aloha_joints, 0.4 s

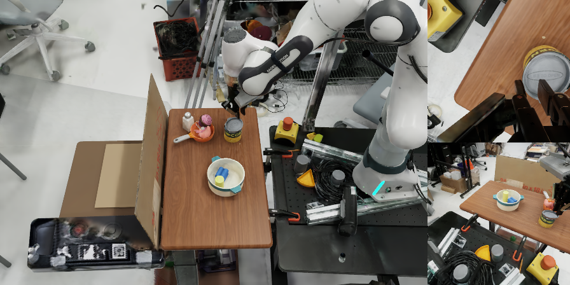R joints -13 10 -7 -133 -5 139 37, 469 -184 109, -9 -4 -99, 79 61 -10, 21. Camera 492 858 1188, 4 -64 -77, -100 -7 0
[-0.235, 0.178, -0.115, -2.318, -0.091, 2.422, 0.638, 0.24]

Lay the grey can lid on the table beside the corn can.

[-0.237, 0.188, -0.114, -2.312, -0.089, 2.425, 0.636, 0.25]
